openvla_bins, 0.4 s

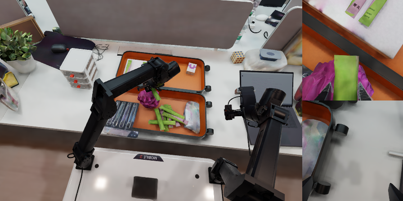R 375 43 749, -6 -5 100, 100 -5 6, 88. L -2 -78 884, -23 9 97, 89 -37 25, 25. Camera 842, 2 -52 -85

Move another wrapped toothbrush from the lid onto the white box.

128 128 128 128 128 128 255 100 63 174 136 159 172 0
